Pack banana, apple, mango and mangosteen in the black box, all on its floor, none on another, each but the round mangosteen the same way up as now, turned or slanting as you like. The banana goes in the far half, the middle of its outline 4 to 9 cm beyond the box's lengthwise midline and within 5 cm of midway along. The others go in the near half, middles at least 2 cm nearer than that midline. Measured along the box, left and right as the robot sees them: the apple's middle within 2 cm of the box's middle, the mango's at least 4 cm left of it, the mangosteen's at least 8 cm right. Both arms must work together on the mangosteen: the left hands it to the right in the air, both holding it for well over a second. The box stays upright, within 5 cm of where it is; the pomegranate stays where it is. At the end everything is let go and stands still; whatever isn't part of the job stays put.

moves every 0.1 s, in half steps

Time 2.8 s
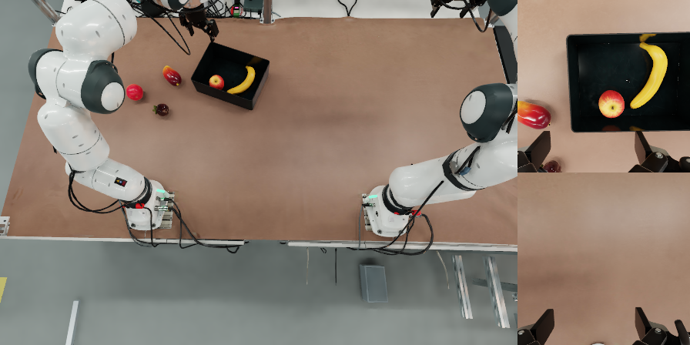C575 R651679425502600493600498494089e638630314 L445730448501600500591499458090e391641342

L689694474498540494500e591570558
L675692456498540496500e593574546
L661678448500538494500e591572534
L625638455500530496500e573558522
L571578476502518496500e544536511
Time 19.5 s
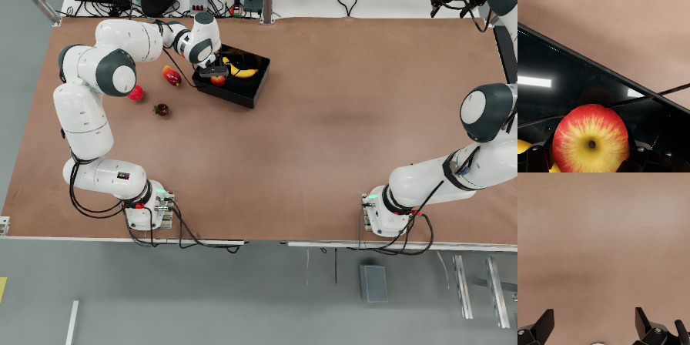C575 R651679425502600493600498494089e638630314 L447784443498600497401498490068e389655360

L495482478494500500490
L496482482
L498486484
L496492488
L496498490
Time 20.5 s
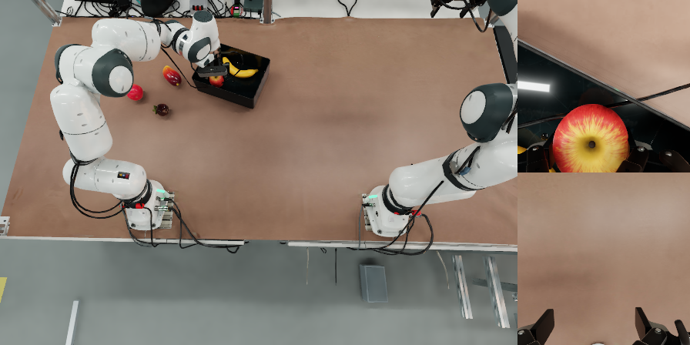C575 R651679425502600493600498494089e638630314 L446782440497600494401497490068e388653359

L504500504
L504500504
L502500506
L502500504
hold
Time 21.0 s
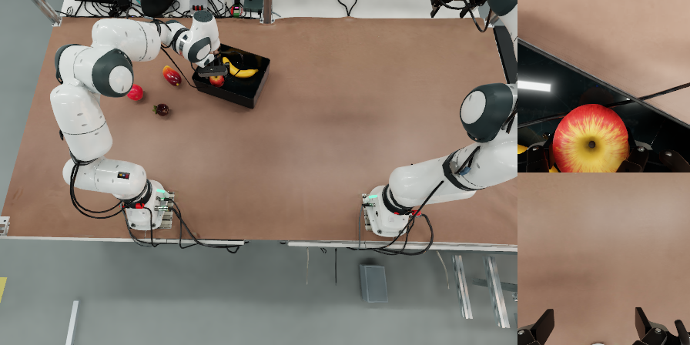C575 R651679425502600493600498494089e638630314 L446782440498600495401497490068e388653359

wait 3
L512502496500502500490
L526502489500504500490
L551502477500510500490
L573504468500512502490
L573512468500512502490
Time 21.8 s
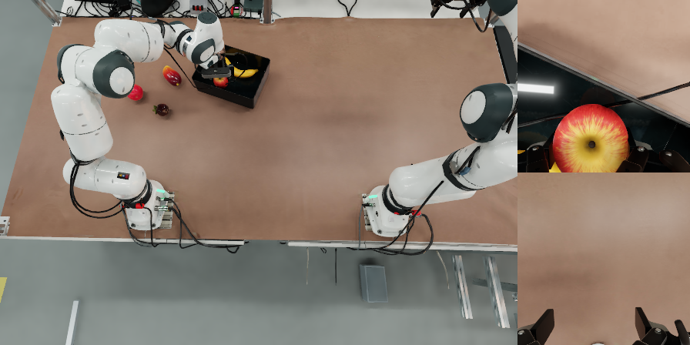C575 R651679425502600493600498494089e638630314 L453781437499600495400498494068e389653359

L565520472500510502490
L542532487500506504490
L524542497
L510548508
L506548514
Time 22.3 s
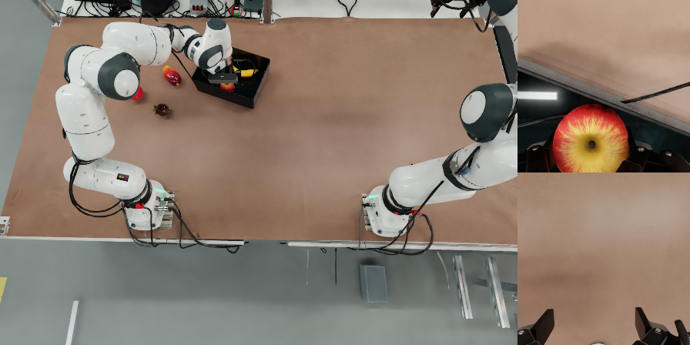C575 R651679425502600493600498494089e638630314 L459783432499600494400499499068e392654358

L504540518
L502528520504498504490
L502520520504498504490
L503516522504498506490
L502516520504498506490
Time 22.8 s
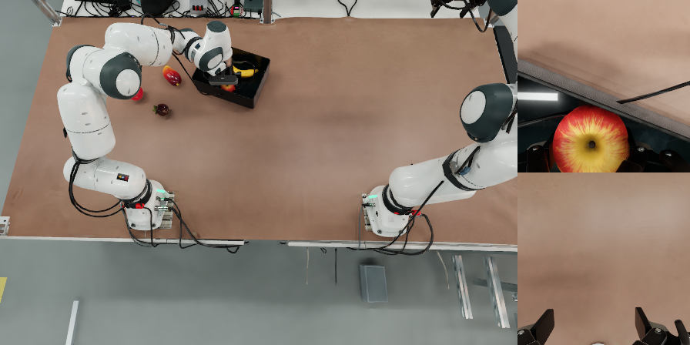C575 R651679425502600493600498494089e638630314 L459786432499600493400499499068e393655360

L502516520504498506490
L504514518504498504516
L504512512502498504516
L504494508500498502516
L502476504500498502511
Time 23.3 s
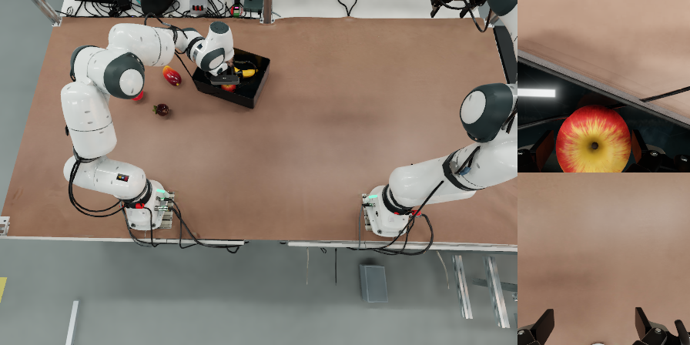C575 R651679425502600493600498494089e638630314 L460788435498600495400498498084e394657361

L500440502
L496412498
L470380497500482502500
L446356493500466500500
L396384496500454498500
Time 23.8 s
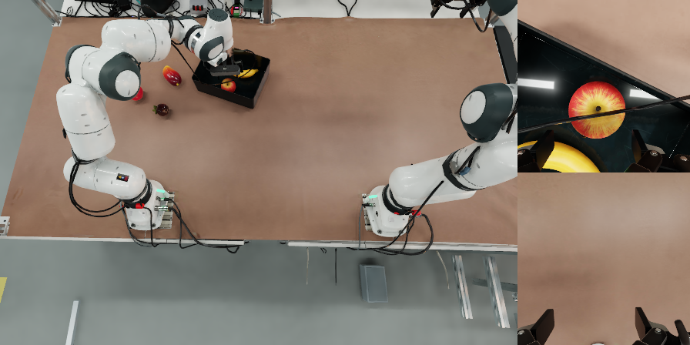C575 R651679425502600493600498494089e638630314 L459774440497600498401497488084e392653358

L350422497498452498500
L318468496498452498500
L306500495496452498500
L312510498498452496500
L322510498500452494500
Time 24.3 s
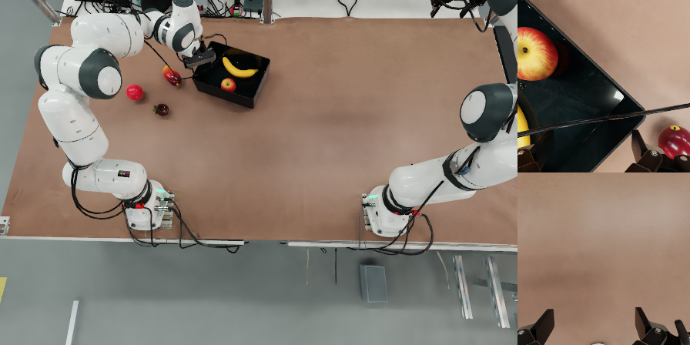C575 R651679425502600493600498494089e638630314 L427770447497600498408496460084e382646353

L330506500502452494500
L332502500504452494500
L344506500504452494505
L354512497504452494505
L390528491502464494505
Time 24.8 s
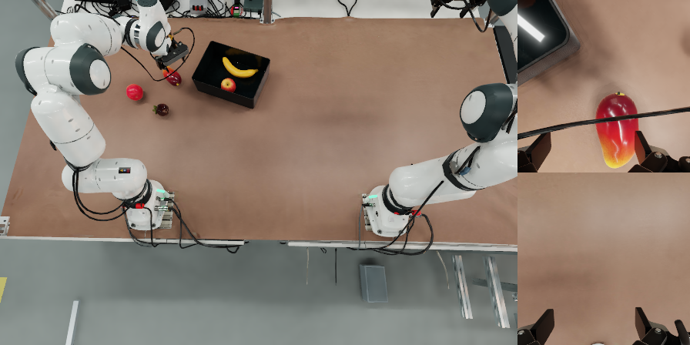C575 R651679425502600493600498494089e638630314 L395774453497600499424498435089e374645353

L422544486502476494500
L462548483500486494500
L490548482500492492500
L504532484500494494500
L506516484500496494500
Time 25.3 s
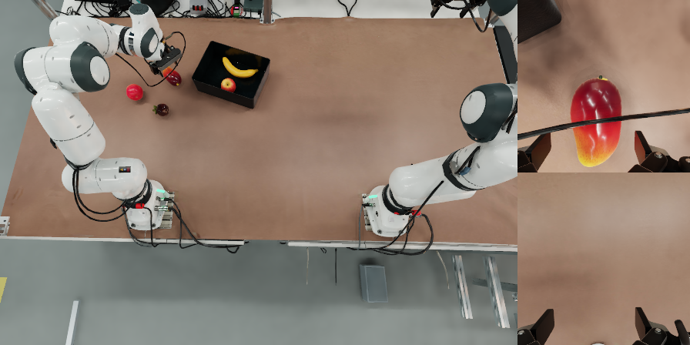C575 R651679425502600493600498494089e638630314 L387782453498600500428498430089e372647355

L504502484500496494500
L502494486
L502494486
L502494486
L502494486
L500494486
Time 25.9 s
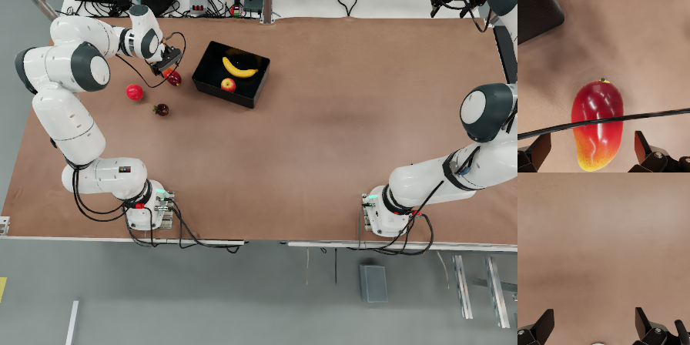C575 R651679425502600493600498494089e638630314 L387783453499600500430499429089e372648356

L500492486
L500490488
L500490492
L502494494
hold
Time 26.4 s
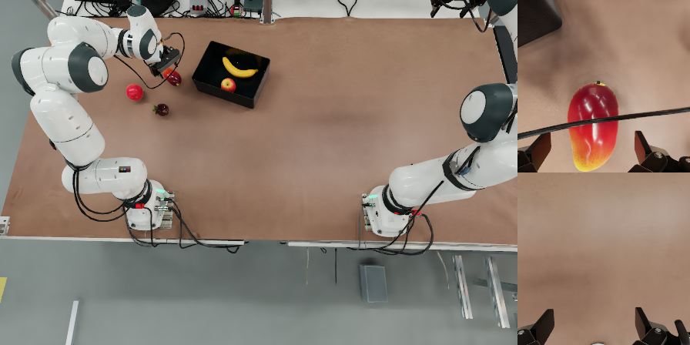C575 R651679425502600493600498494089e638630314 L387782451500600500430500429089e371646354

hold
L502504502
L500504504
L500502504
L500502504
L500502504
L500502504
L502502504
L502502504
L502514506
L500524508
L500544510
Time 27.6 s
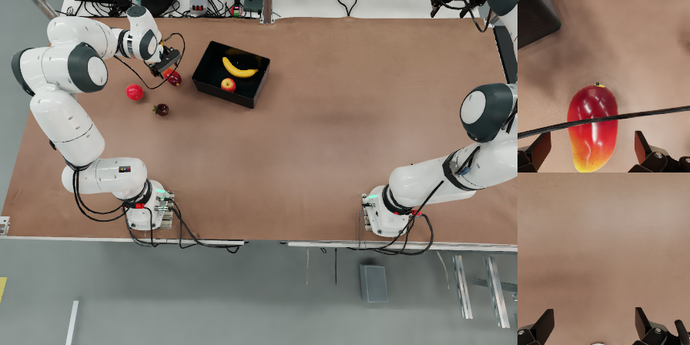C575 R651679425502600493600498494089e638630314 L387782451500600500429500429089e371647354

L500562514500502500500
L498566514
L496564514
L492552514
L490540516
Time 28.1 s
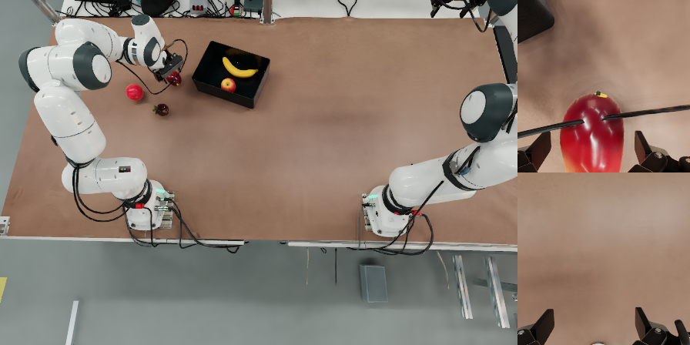C575 R651679425502600493600498494089e638630314 L389792450502600499429501429089e371651359

L488526516
L488516516500502506500
L488510514500502506500
L488508514500502506500
L488508512500502506500
